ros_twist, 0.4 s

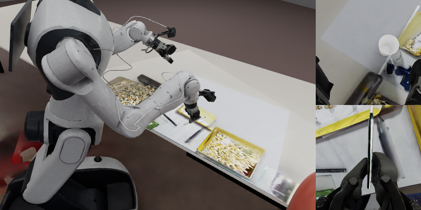R 479 -26 67, 26 17 -95, 28 -96 -10, 6. L 457 340 227, 78 -23 -57, -29 -96 -1, 120. Camera 133 -999 858, 14 81 -57, 99 -17 0

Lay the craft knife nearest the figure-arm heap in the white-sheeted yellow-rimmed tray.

right_twist: {linear: {x: 0.114, y: 0.130, z: -0.013}, angular: {x: 0.32, y: -0.03, z: -0.92}}
right_gripper: {position: 0.000}
left_twist: {linear: {x: 0.000, y: 0.000, z: 0.000}, angular: {x: 0.00, y: 0.00, z: 0.00}}
left_gripper: {position: 0.120}
